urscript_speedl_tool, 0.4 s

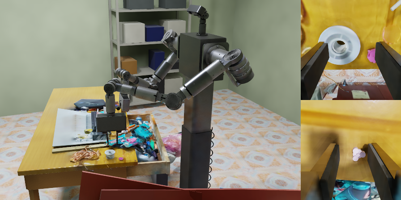R -186 837 1945, -9 100 -3, -26 0 97, 24. L -200 770 1462, 1 100 1, 99 -1 15, 40. Camera 855, 0 34 94, 100 0 0

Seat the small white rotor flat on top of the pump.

speedl(in_tool([0.000, 0.001, 0.011, 0.00, 0.00, 0.00]), a=5) # right
rq_move(177) # right
speedl(in_tool([0.000, 0.000, 0.000, 0.00, 0.00, 0.00]), a=5) # left
rq_move(127) # left
